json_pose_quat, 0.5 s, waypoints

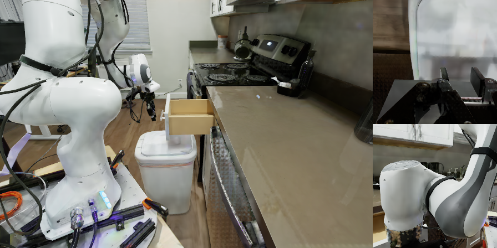R 407 344 -121, 12 -9 -99, 57 82 -1, 36. Camera -27 -492 350, 55 68 -49, 78 -63 0
{"arm": {"position": [0.407, 0.344, -0.121], "rotation": [0.071, 0.296, 0.952, -0.025], "gripper": 0.036}}

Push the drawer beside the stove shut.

{"arm": {"position": [0.421, 0.350, -0.140], "rotation": [0.084, 0.311, 0.946, -0.028]}}
